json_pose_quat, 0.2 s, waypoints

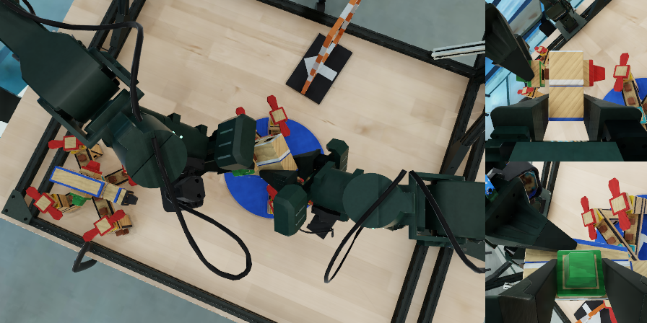R 100 -3 296, -12 73 -67, 29 -62 -73, 31. L 82 45 265, -1 -87 -50, -74 34 -58, 31. Camera 158 31 766, -14 -7 -99, -38 93 -1
{"right": {"position": [0.100, -0.003, 0.296], "rotation": [0.405, -0.900, -0.160, -0.006], "gripper": 0.031}, "left": {"position": [0.082, 0.045, 0.265], "rotation": [0.205, 0.346, -0.793, 0.458], "gripper": 0.031}}

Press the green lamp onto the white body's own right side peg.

{"right": {"position": [0.097, -0.002, 0.294], "rotation": [0.404, -0.901, -0.160, -0.005], "gripper": 0.020}, "left": {"rotation": [0.205, 0.346, -0.793, 0.457], "gripper": 0.021}}
